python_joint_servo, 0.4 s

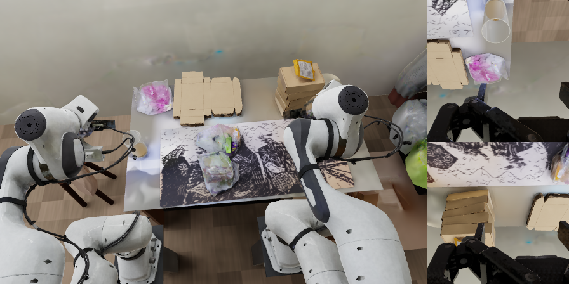R joints -5 -63 -5 -162 -2 126 -10, 344 -353 384, 46 0 -89, -1 100 -1, 88. L joints -1 -64 9 -160 6 127 3, 353 356 404, 51 0 -86, 1 100 1, 88. Camera -137 -19 1165, 46 -2 -89, -8 -100 -2
right.servo_j([-0.083, -1.102, -0.086, -2.820, -0.029, 2.198, -0.169])
right.gripper.move(0.088)
left.servo_j([-0.010, -1.120, 0.160, -2.796, 0.105, 2.213, 0.044])
left.gripper.move(0.088)

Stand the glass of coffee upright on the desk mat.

left.servo_j([-0.025, -1.006, 0.156, -2.776, 0.104, 2.231, 0.041])
